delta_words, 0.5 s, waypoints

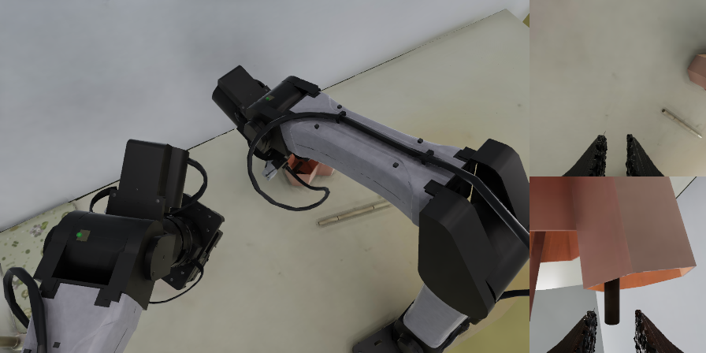R 93 556 367, 48 64 60, -67 -18 72, 26. L -83 525 141, 21 94 29, 51 -35 79, 15. Camera 700, 0 91 41, 100 0 0

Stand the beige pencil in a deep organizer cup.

R left 12 up 27 near 15 tipaway 1 cw 1 close 1 L right 0 tipaway 0 close 1
